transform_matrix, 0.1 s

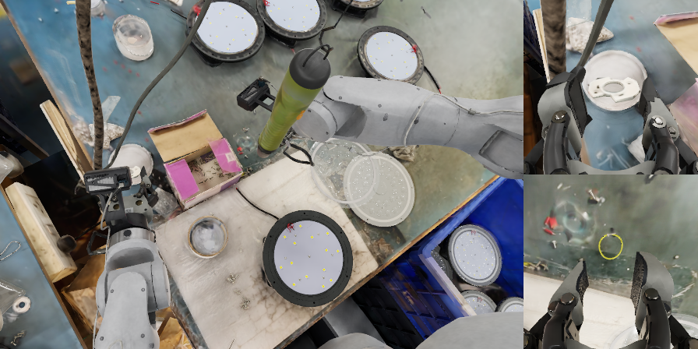R 507 -145 30, 26 7 -96, 27 -96 0, 44. L 570 178 57, 86 -30 -40, -33 -94 0, 48. Camera 329 166 748, 14 -31 -94, -53 -82 19
right matrix: 0.927 0.269 0.262 0.507 0.258 -0.963 0.074 -0.145 0.272 -0.001 -0.962 0.030; gripper: 0.044
left matrix: 0.383 -0.329 0.864 0.570 -0.132 -0.944 -0.301 0.178 0.914 0.001 -0.405 0.057; gripper: 0.048

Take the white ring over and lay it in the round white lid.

right matrix: 0.927 0.269 0.261 0.507 0.259 -0.963 0.074 -0.145 0.272 -0.001 -0.962 0.030; gripper: 0.042
left matrix: 0.385 -0.327 0.863 0.569 -0.136 -0.945 -0.298 0.180 0.913 -0.002 -0.409 0.055; gripper: 0.043
